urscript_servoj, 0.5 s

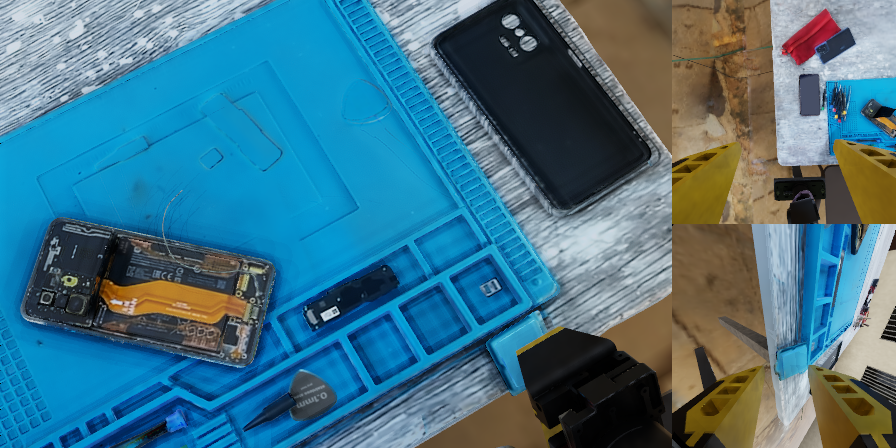R joints 99 103 49 -44 45 12, 80 -143 23, 71 0 -70, 70 0 71, 45. L joints 13 78 98 -84 6 12, 275 443 307, 46 -1 -89, -2 -100 0, 94. Camera 56 30 667, 28 -16 -95, -50 -87 0
servoj([1.7223, 1.7971, 0.8500, -0.7750, 0.7854, 0.2163]) # right
rq_move(135) # right
servoj([0.2257, 1.3548, 1.7177, -1.4655, 0.1130, 0.2125]) # left
rq_move(0) # left

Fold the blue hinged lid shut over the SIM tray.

servoj([1.6590, 1.7392, 0.8501, -0.7711, 0.7901, 0.1273]) # right
rq_move(134) # right
